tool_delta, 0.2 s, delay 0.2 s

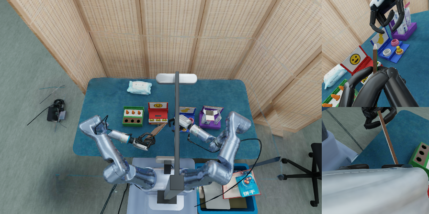R 71 1134 442, -75 57 -34, -50 -14 85, 22, tips -7 98 111, -25 116 139, -25 80 84, -39 82 69, -57 80 62. L -44 1135 395, 60 30 74, 60 45 -66, 6, tips 22 96 106, 53 103 134, 46 80 85, 53 84 62, 67 80 48. Camera 1366, 0 88 47, 100 0 0

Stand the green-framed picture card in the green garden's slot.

R500500500500500500506t500500499i500500500r500500500 L514509507477499483494t500500501i500501500
